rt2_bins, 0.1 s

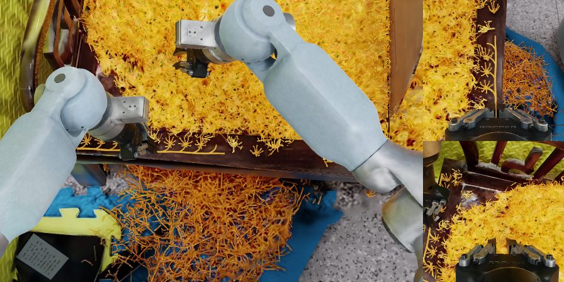R 632 38 119, 29 38 -88, 96 -16 24, 19. L 500 105 10, -6 -34 -94, -98 20 -1, 3. Camera 114 58 1286, 29 -5 -96, -17 -99 0

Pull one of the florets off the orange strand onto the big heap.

0 138 132 131 124 122 128 255 128 128 128 128 128 128 255
